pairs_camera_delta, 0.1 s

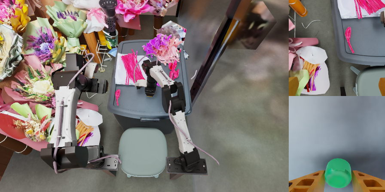R 38 -23 1075, -4 56 83, 15 -82 56, 29. L -242 -51 770, 7 1 100, 99 12 -7, 94. Camera 916, 1 -54 -84

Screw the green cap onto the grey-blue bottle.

R: position x=-1 y=-14 z=-12 rotation rx=+1.2 ry=-0.1 rz=+0.5 grip=-17 | L: position x=+32 y=+10 z=+10 rotation rx=+3.5 ry=+5.2 rz=+1.4
